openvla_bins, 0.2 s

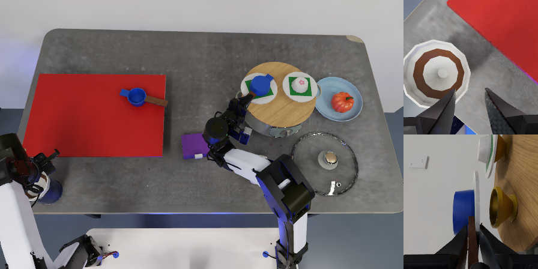R 148 -112 903, 68 -67 30, 1 42 91, 11. L -457 109 816, -26 12 96, 73 -62 28, 29. Camera 993, 3 -38 -92

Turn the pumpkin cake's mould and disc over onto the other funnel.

131 127 128 133 124 131 0 128 128 128 128 128 128 82
